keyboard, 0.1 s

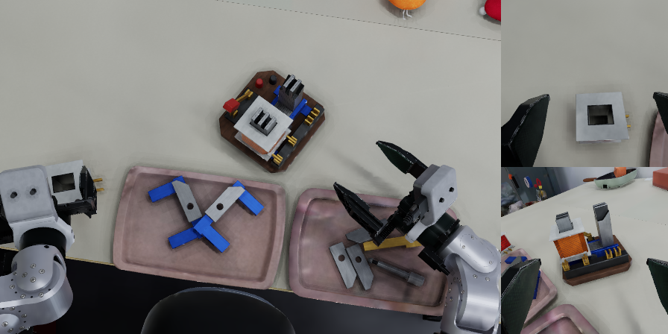R 139 816 205, -72 8 69, 68 25 69, 82. L -245 805 190, -16 55 82, 98 2 18, 81. Camera 916, 0 97 25, 100 0 0

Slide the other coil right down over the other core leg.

L> d1 s1
